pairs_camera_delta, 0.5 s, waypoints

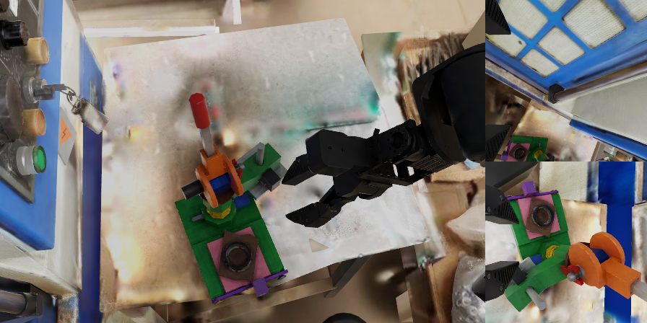R 80 57 929, -55 34 76, -9 -93 35, 50. L -209 256 449, -32 -10 94, 81 -55 21, 108. Camera 1039, 0 -37 -93

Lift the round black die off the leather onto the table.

R: position x=-46 y=+65 z=+21 rotation rx=-1.3 ry=+0.6 rz=+5.1 grip=+7 | L: grip=+1
